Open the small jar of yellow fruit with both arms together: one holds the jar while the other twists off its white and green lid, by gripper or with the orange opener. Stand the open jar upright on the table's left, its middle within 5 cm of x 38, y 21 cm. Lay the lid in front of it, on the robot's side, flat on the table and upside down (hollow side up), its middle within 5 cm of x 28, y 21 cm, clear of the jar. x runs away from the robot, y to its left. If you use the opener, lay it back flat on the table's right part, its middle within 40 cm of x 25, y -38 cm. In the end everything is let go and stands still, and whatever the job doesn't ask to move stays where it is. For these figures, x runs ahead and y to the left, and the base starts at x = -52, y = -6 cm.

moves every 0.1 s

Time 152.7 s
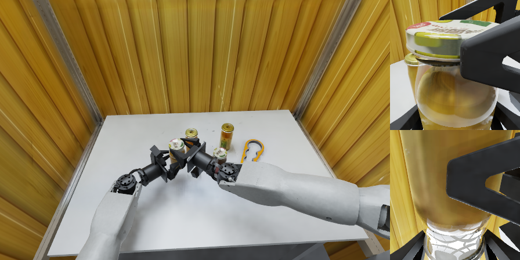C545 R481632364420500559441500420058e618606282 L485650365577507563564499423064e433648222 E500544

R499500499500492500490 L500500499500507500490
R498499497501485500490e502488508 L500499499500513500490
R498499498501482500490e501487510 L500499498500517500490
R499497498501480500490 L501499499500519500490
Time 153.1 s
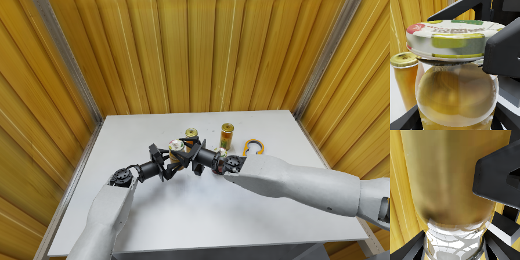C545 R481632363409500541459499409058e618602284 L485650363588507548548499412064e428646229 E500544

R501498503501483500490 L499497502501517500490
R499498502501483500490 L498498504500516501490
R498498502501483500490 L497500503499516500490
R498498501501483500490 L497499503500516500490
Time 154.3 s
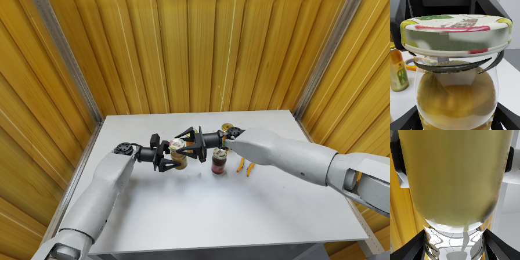C545 R481631362401501485515499401058e605597295 L486650362600508495495501400064e423633258 E500544

R498493499 L494500502
R499492501 L497499502
R500492501 L498499502e491495501
R500494501 L498500502e491495501
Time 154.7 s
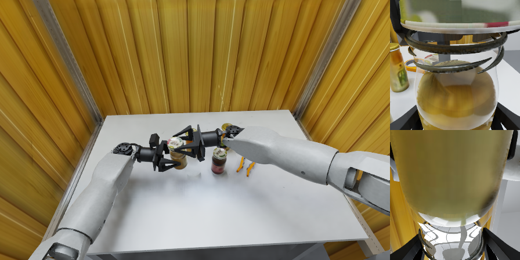C545 R479628361401500484516499401058e606596295 L486649362600507495495500400064e422633258 E500544

R500498501 L496501502
L496499502
hold
L502501499
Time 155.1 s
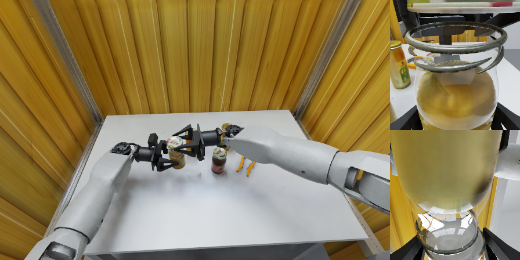C545 R479627361401500484516500401058e606596295 L485650363600508496496500400064e421632258 E500544

hold
hold
hold
hold
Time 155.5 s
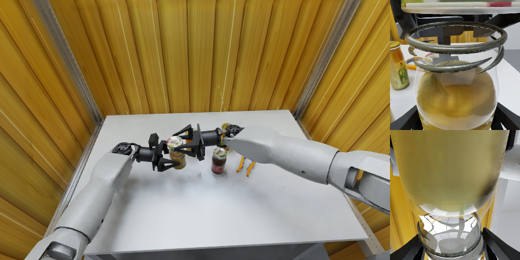C545 R479627362401500485515500401058e606596295 L485649363600507495495500400064e421632258 E500544

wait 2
R497499500500506500490 L493503507500494500490
R495498500500511500490 L487505513500489500490
R495499496500515500490 L479509518499484500490
R494502495500517500490 L476512518499483500490
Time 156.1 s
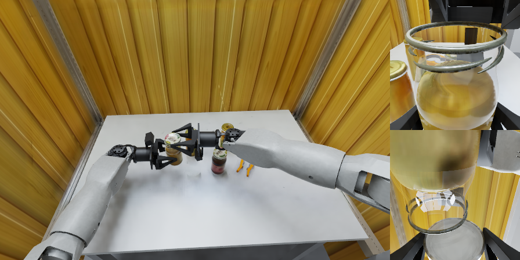C545 R477625364400500504496501400058e610596293 L480651370599507513513500401064e419633255 E500544

R494505493500518500490 L476513519499482500490
R493508493499518500490 L477512518500482501490
R492510493499518500490 L477512519500482501490
R491512493500517500490 L477511519500482500490
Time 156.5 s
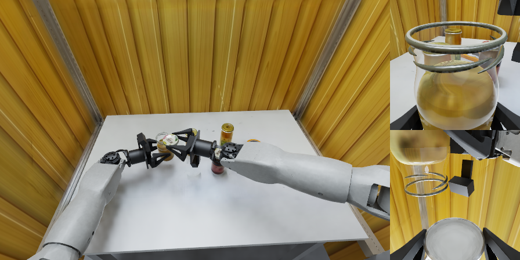C545 R475628364405500532468501405058e614600289 L469655379592507539539500408064e419635250 E500544

R490512492500517500490 L477511520500482500490
R490512493499518500490 L478511520500482500490
R490510493499515500490 L481511519500483500490
R490509492499511501490 L482511519500483500490
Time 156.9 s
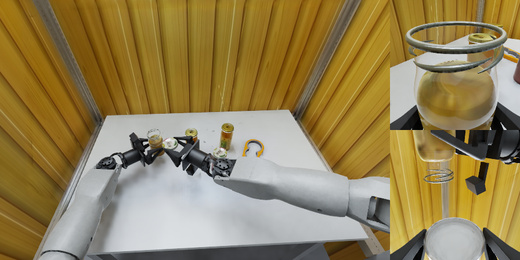C545 R474632365417501555445501417058e614605285 L459658388578507562562500422064e420637247 E500544

R491504493483505512490 L481511520500482500490
R494502495481501513490 L489508511500490500490
R498501497475500518490 L489508511500490500490
R498502497481499514490 L494505507500494501490
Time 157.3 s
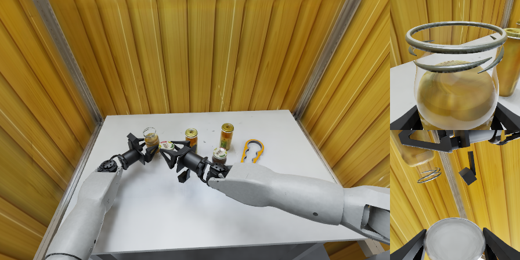C545 R472633363418501557445471422058e611610283 L454661393567508573574499432064e422639246 E500544

R499501498473500520490 L487506513500488500490
R498505495465499524490 L484508516500486500490
R499505496472500519490 L487506513501489500490
R497507494471499520490e492524480 L491512511500493501490
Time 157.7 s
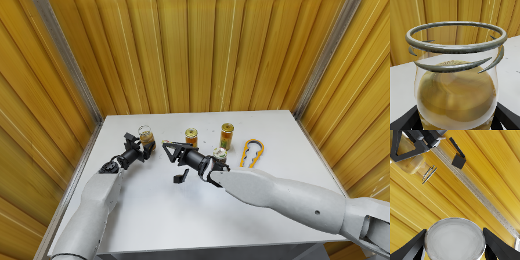C545 R473633364418501558460427445058e610617276 L446665400552508585585499448064e426640247 E500544

R496505494461499527490e488528476 L487516516501492501490
R496502495457500531490 L483520519501493501490
R496506493472499519490 L493511511
R495506491472499520490 L495510509
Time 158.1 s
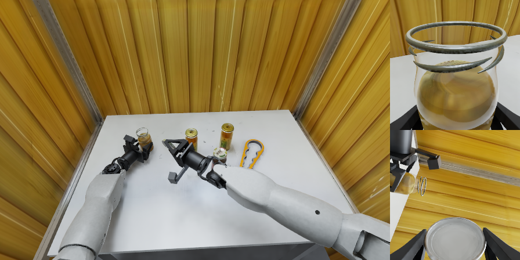C545 R473633364418501557490401488058e606626269 L441672405546509589589498454064e429639252 E500544

R496502495462499527490 L499509506503502501490
R497498498456500533490 L498511505
R495503494457499531490e475528470 L503507501500501501523
R494505493472499520490e480521477 L505507498499501501523
